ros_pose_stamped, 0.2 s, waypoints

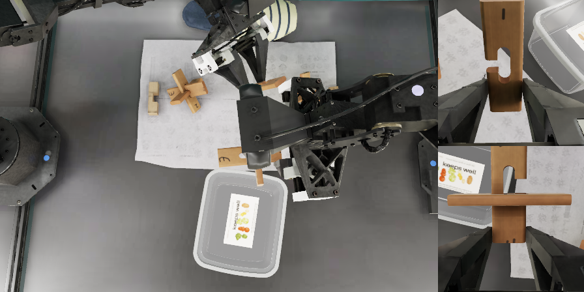R -24 -56 245, -4 37 -93, 99 12 1, 27. L 116 -26 150, -73 -50 -47, -67 67 32, 27. Camera -141 14 790, 22 3 -98, 3 -100 -2
right_pose: {position: {x: -0.0241, y: -0.0559, z: 0.2452}, orientation: {x: -0.650, y: -0.737, z: -0.128, w: 0.138}}
right_gripper: {position: 0.0270}
left_pose: {position: {x: 0.1163, y: -0.0259, z: 0.1497}, orientation: {x: 0.399, y: -0.760, z: 0.059, w: 0.509}}
left_gripper: {position: 0.0271}

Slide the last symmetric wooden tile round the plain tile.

right_pose: {position: {x: -0.0240, y: -0.0561, z: 0.2452}, orientation: {x: -0.649, y: -0.737, z: -0.128, w: 0.137}}
right_gripper: {position: 0.0000}
left_pose: {position: {x: 0.0986, y: -0.0285, z: 0.1670}, orientation: {x: 0.337, y: -0.736, z: 0.064, w: 0.583}}
left_gripper: {position: 0.0000}
